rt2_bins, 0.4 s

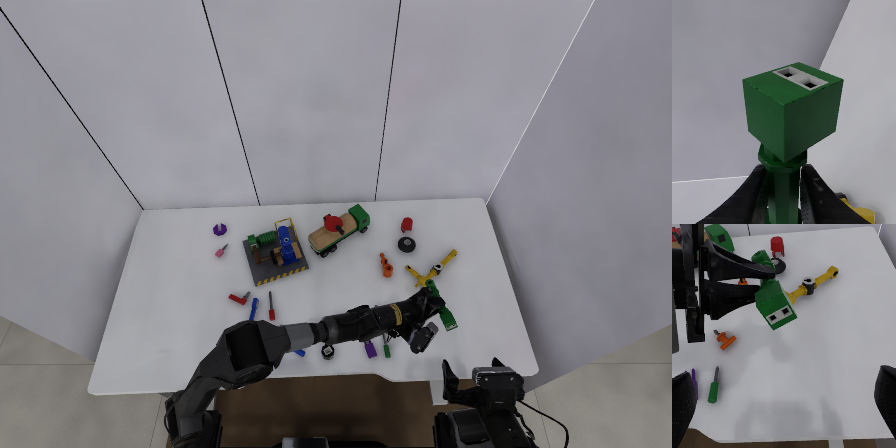R 99 -300 247, 85 9 -52, 7 -100 -6, 100. L 252 -261 194, 36 -85 -38, -32 27 -91, 18. Camera -105 -28 1071, 56 1 -83, 2 -100 -1

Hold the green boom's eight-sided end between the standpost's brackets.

0 128 128 128 128 128 128 0 124 160 104 151 122 123 255
